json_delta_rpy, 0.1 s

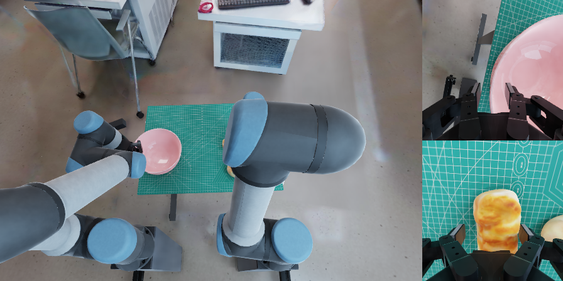R 424 -131 32, -1 14 -99, -100 -9 0, 76. L 333 285 83, 6 -21 -98, 25 -94 22, 36. Camera -84 -38 973, 48 1 -88, 0 -100 -2

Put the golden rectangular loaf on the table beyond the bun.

{"right": {"position": {"x": -0.1, "y": -0.6, "z": 2.7}}, "left": {"position": {"x": -0.1, "y": 0.5, "z": 2.4}}}
